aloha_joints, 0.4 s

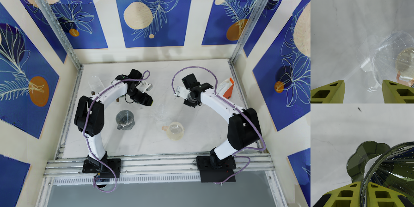R joints 25 88 65 -44 12 -41, 335 -195 130, 42 -3 -91, 81 -44 39, 5. L joints -27 107 83 -51 28 1, 323 53 120, -1 -51 -86, -51 -74 44, 39. Camera -187 -2 971, 51 1 -86, -2 -100 -3
[-0.469, 1.865, 1.447, -0.898, 0.482, 0.025, 0.42, 0.429, 1.533, 1.127, -0.770, 0.213, -0.720, 0.05]

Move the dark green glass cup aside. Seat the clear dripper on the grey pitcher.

[-0.464, 2.040, 1.798, -1.167, 0.554, 0.403, 0.52, 0.432, 1.531, 1.123, -0.775, 0.219, -0.705, 0.00]
